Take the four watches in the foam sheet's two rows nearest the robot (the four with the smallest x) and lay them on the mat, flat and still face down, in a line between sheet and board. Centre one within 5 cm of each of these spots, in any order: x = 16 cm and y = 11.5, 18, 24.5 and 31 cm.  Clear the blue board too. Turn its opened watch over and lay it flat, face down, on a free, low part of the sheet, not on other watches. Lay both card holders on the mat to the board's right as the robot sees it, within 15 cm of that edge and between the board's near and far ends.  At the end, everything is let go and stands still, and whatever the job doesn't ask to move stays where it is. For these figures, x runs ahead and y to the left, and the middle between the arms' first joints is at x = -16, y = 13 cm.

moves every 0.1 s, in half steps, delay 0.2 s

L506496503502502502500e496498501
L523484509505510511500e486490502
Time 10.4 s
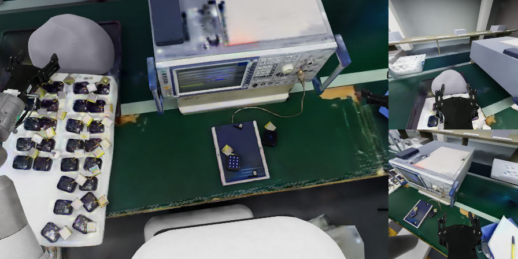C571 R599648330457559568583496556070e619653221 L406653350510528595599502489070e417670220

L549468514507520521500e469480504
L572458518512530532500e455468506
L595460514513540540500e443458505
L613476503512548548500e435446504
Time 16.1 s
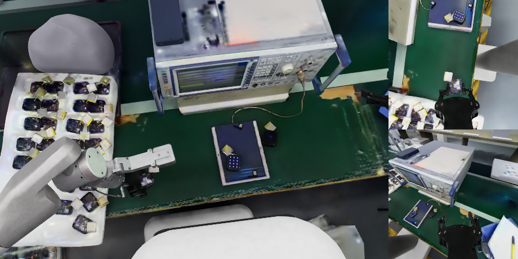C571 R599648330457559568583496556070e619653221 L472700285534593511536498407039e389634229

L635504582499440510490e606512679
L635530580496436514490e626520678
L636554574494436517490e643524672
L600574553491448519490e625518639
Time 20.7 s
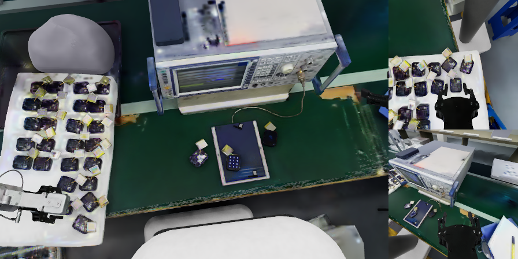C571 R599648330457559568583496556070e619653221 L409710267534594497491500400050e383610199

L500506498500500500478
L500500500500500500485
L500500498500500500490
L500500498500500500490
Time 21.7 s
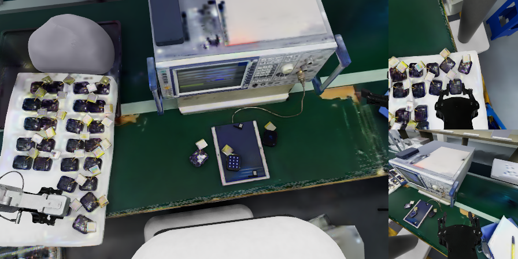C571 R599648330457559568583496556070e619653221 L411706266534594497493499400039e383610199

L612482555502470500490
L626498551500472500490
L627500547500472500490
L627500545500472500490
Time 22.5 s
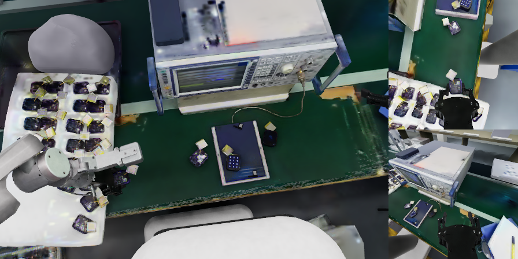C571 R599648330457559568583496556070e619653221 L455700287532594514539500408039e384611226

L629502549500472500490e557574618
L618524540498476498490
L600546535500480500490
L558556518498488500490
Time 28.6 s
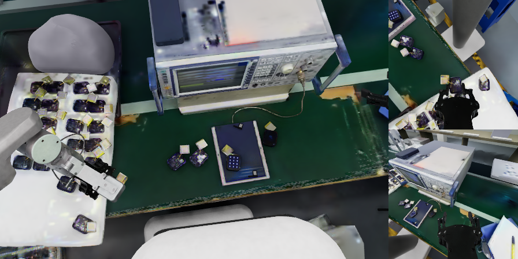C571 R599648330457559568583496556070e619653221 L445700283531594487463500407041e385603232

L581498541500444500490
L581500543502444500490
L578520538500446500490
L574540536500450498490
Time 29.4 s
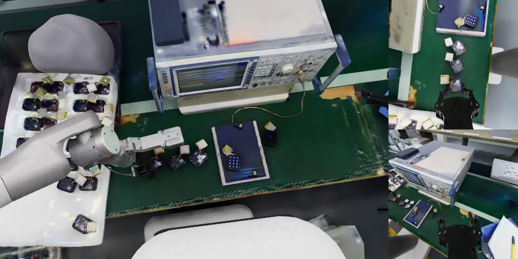C571 R599648330457559568583496556070e619653221 L470710297532594510530500405041e392613248

L500514500500500500514e501516496
L502504500500498498510
L500500500500500500507
hold
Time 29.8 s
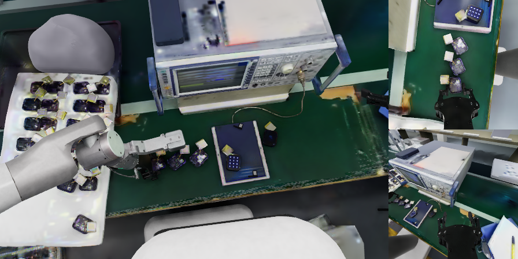C571 R599648330457559568583496556070e619653221 L470714297532594510530500405050e392616249

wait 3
L502482502
L502464500
L484442486500508498500
L463428471500516498500
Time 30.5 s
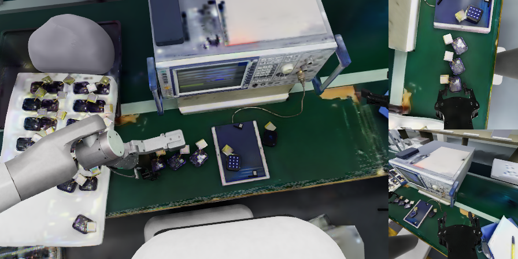C571 R599648330457559568583496556070e619653221 L470710297531594509530500404050e391614246

L430450447502528500500
L409476424502540498500
L397492408498542500500
L397492412500540500500
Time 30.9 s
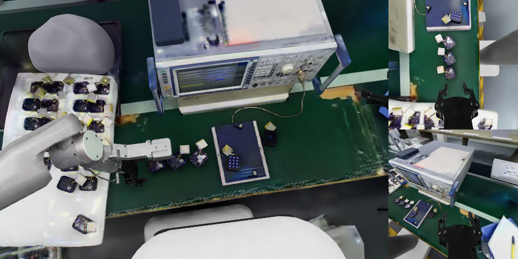C571 R599648330457559568583496556070e619653221 L458701286534594503508500400050e386608233

L401492412500540498500
L401492412500542498500
L406496417500540498500
L411500424500536498500
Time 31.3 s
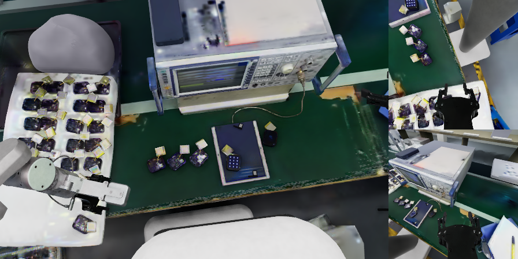C571 R599648330457559568583496556070e619653221 L437699267532594491474500403050e382608210

L438512448500522500500
L465520473500510500500
L488514486
L497506494
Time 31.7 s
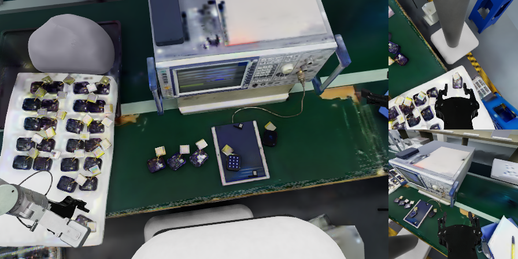C571 R599648330457559568583496556070e619653221 L425701257530594486456500410050e384611196

hold
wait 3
L500516498
L500530498
L501538494
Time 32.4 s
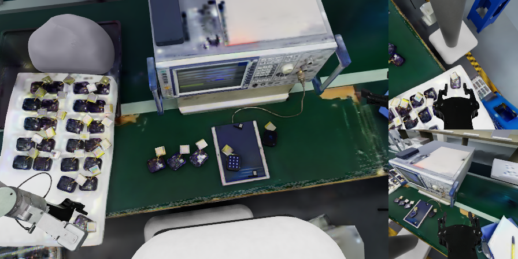C571 R599648330457559568583496556070e619653221 L424703256531594486456500410050e384611196

L501540494
L501532496
L499522496
L500512498500500500478
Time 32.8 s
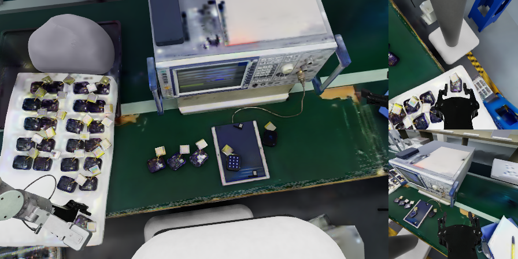C571 R599648330457559568583496556070e619653221 L424710256531594485456500410050e383611199

L500506498500500500478
L500502498500500500485
L500500500500500500490
L500500500500500500490
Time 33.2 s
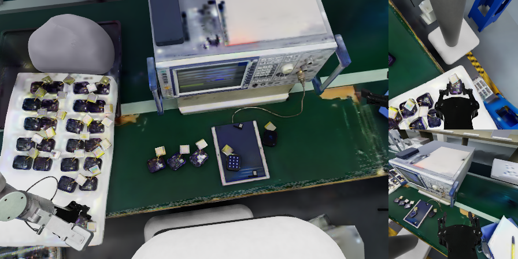C571 R599648330457559568583496556070e619653221 L424711256531594485457500410039e383610200

L500500500500500500490
L500486500
L500472500
L510446517500494500490
L520428533502488500490
L544450568504474501490
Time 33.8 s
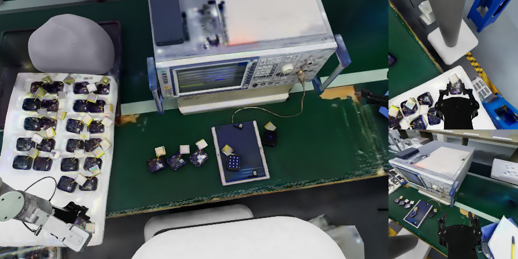C571 R599648330457559568583496556070e619653221 L425706255531594484458498409039e383610200

L564480595504460501490
L571496602502458500490
L570500598500460502490
L568502596500460502490
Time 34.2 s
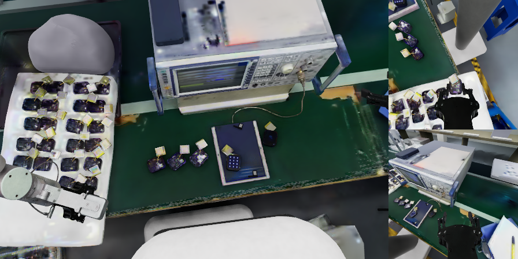C571 R599648330457559568583496556070e619653221 L436700272535594495484500401039e382609210

L570502598500460502490
L556530578500468500490
L545554558500478500490e521532573
L521558523498488502490e513534542
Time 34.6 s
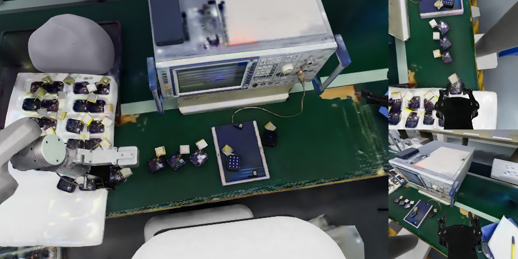C571 R599648330457559568583496556070e619653221 L449702292534594505513501401039e384607229

L512548504
L502534498
L502522498
L502510500500500500514
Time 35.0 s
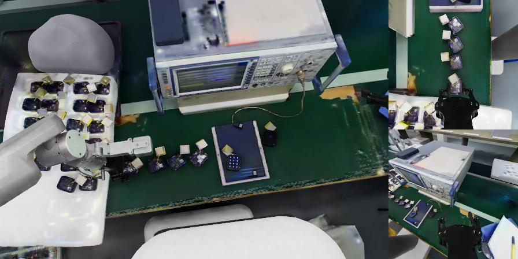C571 R599648330457559568583496556070e619653221 L452712295533594506519500402039e386611237

L502504500500500500512
L502500500500500498509
hold
hold
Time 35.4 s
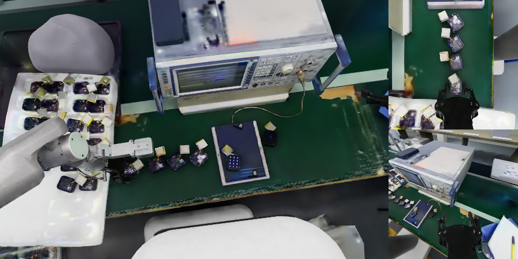C571 R599648330457559568583496556070e619653221 L452713295534594506518500402050e386612237

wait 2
R484522496503488490500 L500486500
R469546492506474483500 L500472500
R454570484507464477500 L501444504
R448580481510460473500e520466458 L501426504
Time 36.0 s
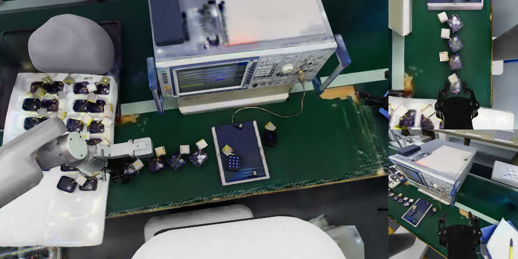C571 R596651330455560566577489563070e620652219 L452711294534594506519499402050e386611236

R437596476510450467500e531448460 L501434506
R432612467509440459500 L501452506
R428610464509438459500 L502476502
R430600467511438461500 L502490502
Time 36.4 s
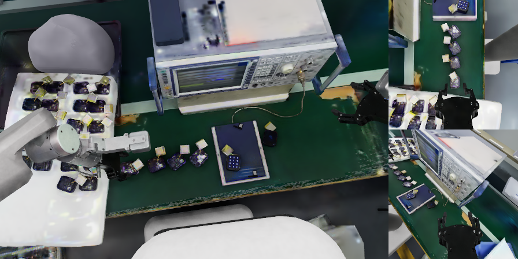C571 R584669326448566555545466583070e623646215 L452700294534594506519499402050e385608233

R430590465511436461500e546440536
R434584465511436461500e548436553
R437580459509434459500
R436570461509434461500
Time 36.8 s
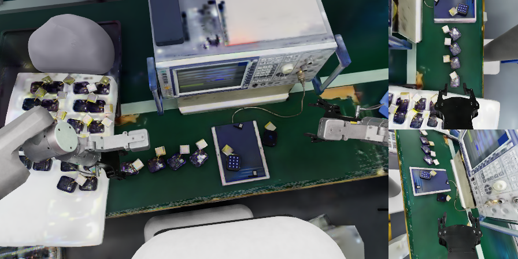C571 R570687320448576538494452587070e629637221 L452699294534594506519500402050e385608232

R440556464511434461500
R442546466511434461500
R442530468511432463500
R439518470511432465500
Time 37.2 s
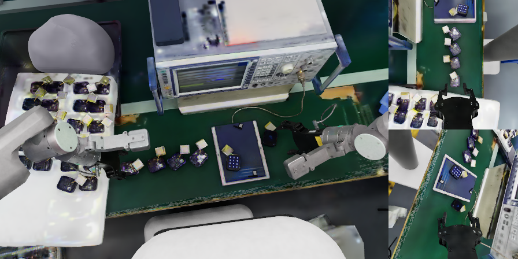C571 R559702310458589520442457570070e633632235 L452698294534594506519500402050e385608232

R437502470510432469500
R436496463508432471500
R443480460506432471500e469496599
R444470452502432470500e477428642
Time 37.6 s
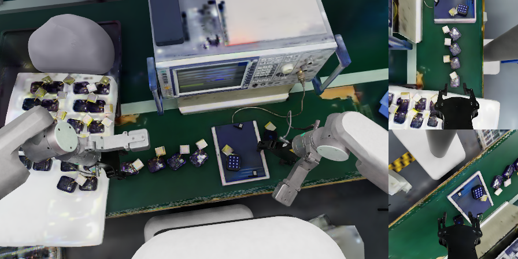C571 R550706301477597507408476530070e628637249 L452698294534594506519500402050e385608232

R469464462504436466500
R479462461503434462500e443360670
R491488477504450470500e449388630
R503512494507466477500e456418591
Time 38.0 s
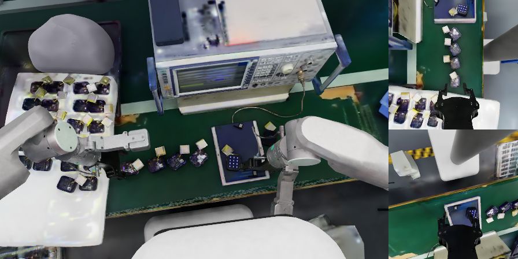C571 R540703290490599498401490495070e622630268 L452698294534594506519500402050e385608232

R509512509508484487500e474452547
R502500512504496497500
R497496508
hold
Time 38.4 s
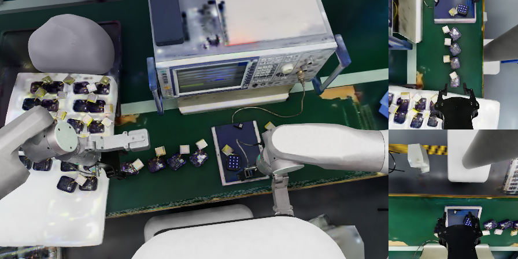C571 R541705290500600500402500481070e617620280 L452698294534594506519500402050e385608232

hold
hold
hold
R500510502500500500468
R499518506500502500468
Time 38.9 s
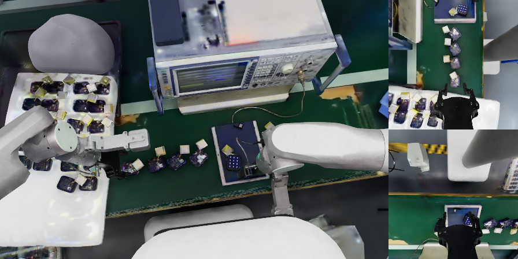C571 R540705290500600500402500481070e617620281 L452698294534594506519500402050e385608232

R499530508498502500478
R497536508498502500495e484492518
R500530502e483484520
R503516506
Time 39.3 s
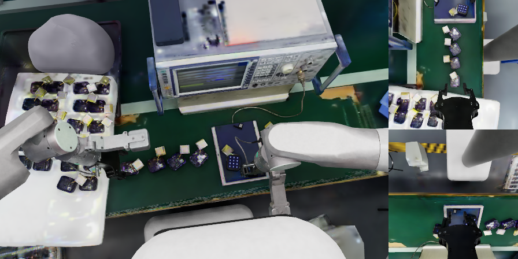C571 R540710291499600499402499482039e615620282 L452698294534594506519500402050e385608232

R501506506502500498478
R500504502502500498478
R500502500500500500485e495486509
R502502500500500500491e497484508
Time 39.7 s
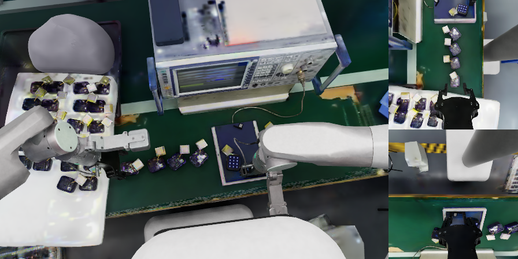C571 R540712292500600500402500482027e614618284 L452698294534594506519500402050e385608232

R502500500500500500491
R502502500500500500491
hold
hold
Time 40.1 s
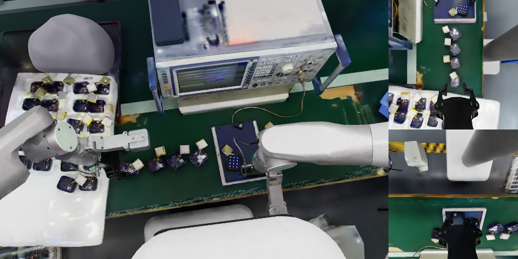C571 R540712292500600500402500482027e613617285 L452698294534594506519500402050e385608232

R504484501
R506468501
R541462526502516500490
R577466546502528500490e555456451
R603486560502536498490e561460437
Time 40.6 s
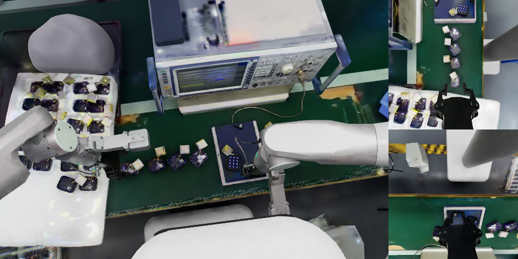C571 R543708292500600499401500485027e617614282 L452698294534594506519500402050e385608232

R609504565502540498490
R577526542500528500490
R542542520500514500490
R516538502
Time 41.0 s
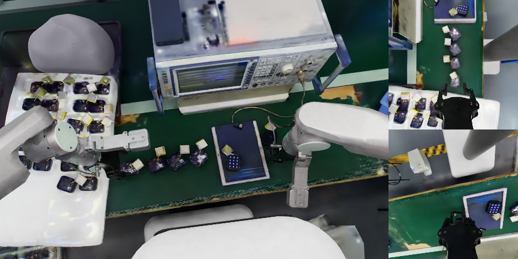C571 R561708304500600500400500508027e625610273 L452698294534594506519500402050e385608232

R506526497
R498512498500502500514
R498506498500500500510
R498502500500500500506
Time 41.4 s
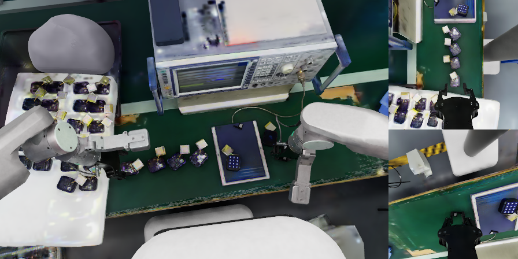C571 R563714304500600500401500510029e625611272 L452698294534594506519500402050e385608232

R500502498
hold
hold
hold
hold
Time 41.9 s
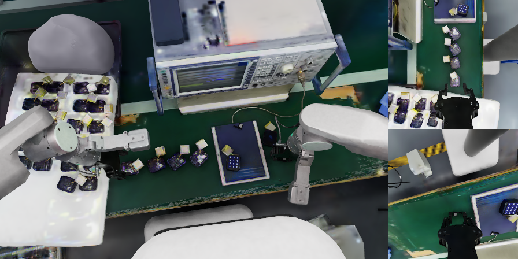C571 R563714303500600500401500510036e625611272 L452698294534594506519500402050e385608232

hold
R500486502
R500474502
R484454514500504500500
R469438524500506500500
R435456552504512501500
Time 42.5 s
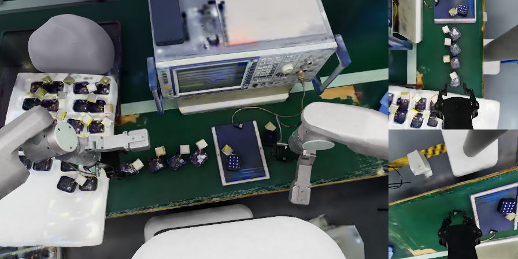C571 R562710303501600498401501512036e624610274 L452698294534594506519500402050e385608232

R411480567504520501500
R400494572502520500500
R398494571502520500500
R407500563500518500500e411496567
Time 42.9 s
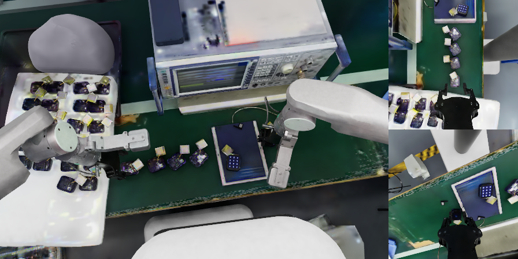C571 R548704315500600500403500526036e615610284 L452698294534594506519500402050e385608232

R414506555500516500500e412492557
R446512541502510498500
R467518522
R489516505
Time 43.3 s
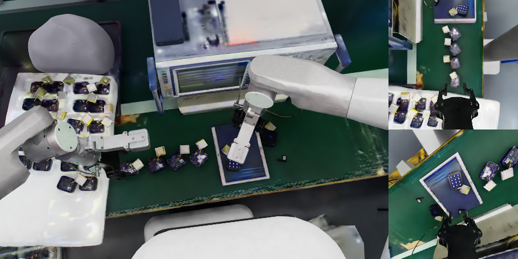C571 R532705326500600500407500537036e601611294 L452698294534594506519500402050e385608232

R496508499e491492505
Re496490503
hold
hold
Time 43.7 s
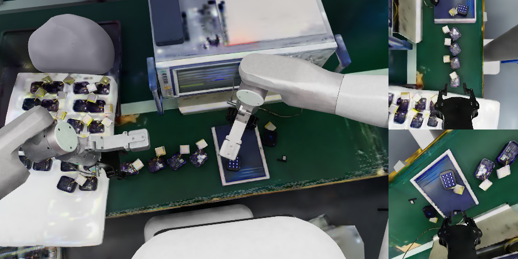C571 R531707326500600500407500537036e597611296 L452698294534594506519500402050e385608232

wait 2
R500512500500502500500
R500526500500504500500
R502530498
R503526496
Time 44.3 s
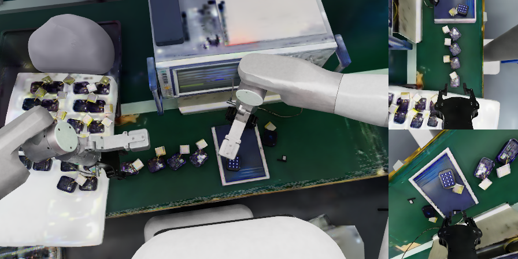C571 R531709327500600500408500539036e597611296 L452698294534594506519500402050e385608232

R500516498500502500481e491488505
R501508496500502500481e491480507
R502500502500500500487
R502500500500498500491
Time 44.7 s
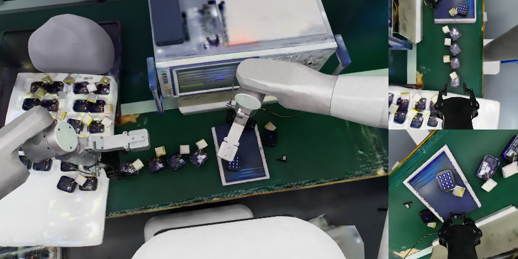C571 R531712326500600500408500540026e595611297 L452698294534594506519500402050e385608232

R500500500500500500491
R500500500500500500491
hold
R502482498
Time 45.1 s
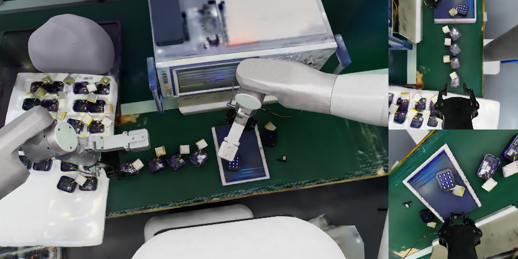C571 R531712327500600500408500540026e596610297 L452698294534594506519500402050e385608232

R504466497
R546462484500522500490
R585468469502542500490
R619482455500552500490
R630494446500556500490
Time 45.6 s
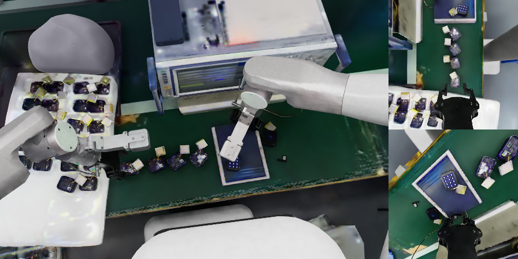C571 R538706323500600500415500552026e604607292 L452698294534594506519500402050e385608232

R632506447500556500490
R626512446498554502490
R586530463498538500490
R547546478498520500490
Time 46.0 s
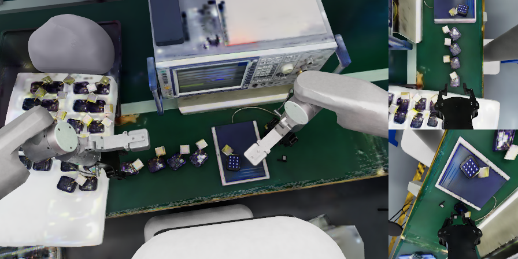C571 R563706313500600501440499580026e621606278 L452698294534594506519500402050e385608232

R518540488498506500490
R511530491
R503514496500502500514
R500506498500500500510
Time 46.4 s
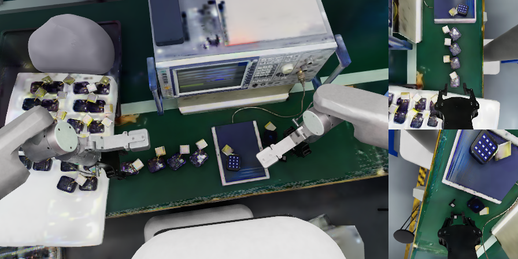C571 R569713311500600500447500585026e626607272 L452698294534594506519500402050e385608232

R502502500500500500507
hold
hold
hold
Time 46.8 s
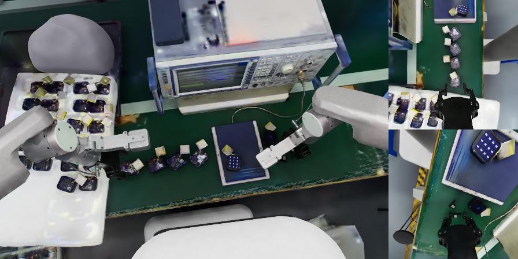C571 R569714310500600500447500585035e626607272 L452698294534594506519500402050e385608232

R502488500500500500523
R500474500500500500523
R478450495500510502516
R459432493499520506500
R421448484501534510500
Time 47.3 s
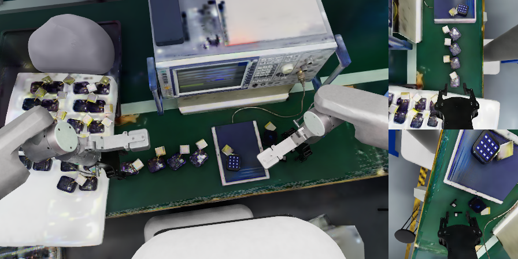C571 R568710309500600499450501587058e626607272 L452698294534594506519500402050e385608232

R396472478500546512500
R381488466496546514500
R382490462496546516500
R390496461496544514500e465584522
